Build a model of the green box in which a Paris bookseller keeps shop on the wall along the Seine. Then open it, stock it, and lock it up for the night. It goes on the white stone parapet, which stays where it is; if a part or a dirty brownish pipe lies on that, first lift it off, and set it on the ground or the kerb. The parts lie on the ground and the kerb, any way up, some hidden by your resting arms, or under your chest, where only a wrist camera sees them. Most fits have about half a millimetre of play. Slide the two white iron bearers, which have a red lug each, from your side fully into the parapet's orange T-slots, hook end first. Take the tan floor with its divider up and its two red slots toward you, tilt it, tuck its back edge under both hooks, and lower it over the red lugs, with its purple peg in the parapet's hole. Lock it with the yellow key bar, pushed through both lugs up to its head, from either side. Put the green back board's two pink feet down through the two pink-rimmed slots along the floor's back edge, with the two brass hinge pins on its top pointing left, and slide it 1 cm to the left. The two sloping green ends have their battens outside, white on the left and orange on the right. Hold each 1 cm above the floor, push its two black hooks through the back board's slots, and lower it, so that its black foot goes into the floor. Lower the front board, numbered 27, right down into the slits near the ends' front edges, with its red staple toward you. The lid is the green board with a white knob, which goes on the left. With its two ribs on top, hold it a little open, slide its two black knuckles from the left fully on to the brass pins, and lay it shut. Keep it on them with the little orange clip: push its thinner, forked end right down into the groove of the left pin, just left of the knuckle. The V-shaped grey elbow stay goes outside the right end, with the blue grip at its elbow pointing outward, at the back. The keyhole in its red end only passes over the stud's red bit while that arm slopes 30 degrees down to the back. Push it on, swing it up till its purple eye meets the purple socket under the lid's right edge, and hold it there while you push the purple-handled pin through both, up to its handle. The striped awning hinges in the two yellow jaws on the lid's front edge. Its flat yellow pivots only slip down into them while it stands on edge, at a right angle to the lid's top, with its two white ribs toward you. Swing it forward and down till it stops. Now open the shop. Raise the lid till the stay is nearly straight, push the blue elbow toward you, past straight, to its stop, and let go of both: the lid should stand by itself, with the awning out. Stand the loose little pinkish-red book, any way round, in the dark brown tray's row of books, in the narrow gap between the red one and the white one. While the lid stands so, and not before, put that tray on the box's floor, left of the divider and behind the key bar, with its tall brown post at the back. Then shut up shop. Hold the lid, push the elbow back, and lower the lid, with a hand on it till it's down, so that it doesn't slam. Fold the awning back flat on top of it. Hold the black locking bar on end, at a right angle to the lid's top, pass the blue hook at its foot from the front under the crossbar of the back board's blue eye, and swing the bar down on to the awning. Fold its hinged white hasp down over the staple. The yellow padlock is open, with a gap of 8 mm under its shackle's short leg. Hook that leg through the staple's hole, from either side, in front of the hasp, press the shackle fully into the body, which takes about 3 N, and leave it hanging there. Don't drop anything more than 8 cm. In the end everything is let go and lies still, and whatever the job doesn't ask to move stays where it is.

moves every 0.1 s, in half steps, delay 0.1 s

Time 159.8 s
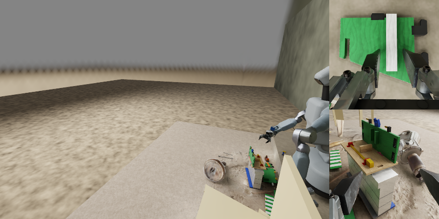C517 R777730685420522444440487579079e900655699 L764782485550586491480502402030e740630512

hold
hold
hold
L502498499500500500470
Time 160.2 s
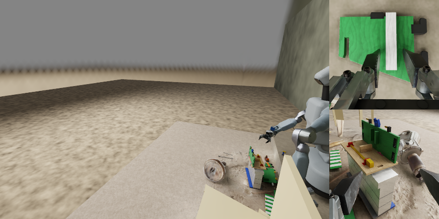C517 R777730685420522444440487579079e900655699 L764782485550586491479502402030e740630512

L502498499500500500470
L502500499500502500481
L502500499500502500487
L502500499500500500487
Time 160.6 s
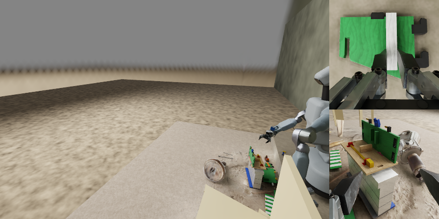C517 R777730685420522444440487579079e900655699 L764782485550586491479502402014e740629512

L500500500500500500487
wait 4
L500470500
L500442500
L502428504
L505428506
